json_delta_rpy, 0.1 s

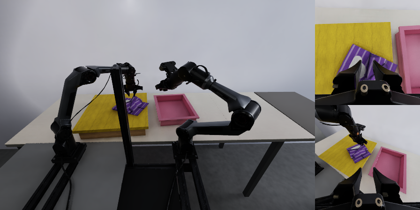R 167 -195 317, 67 42 -61, 53 -85 -1, 31. L 395 18 164, 39 5 -92, 0 -100 -6, 31. Camera -518 -143 622, 86 -2 -52, -3 -100 0

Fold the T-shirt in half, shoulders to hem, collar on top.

{"right": {"grip": 0.32}, "left": {"position": {"x": -1.3, "y": 0.5, "z": -1.8}, "rotation": {"roll": -3.9, "pitch": 2.3, "yaw": -4.7}, "grip": 0.46}}
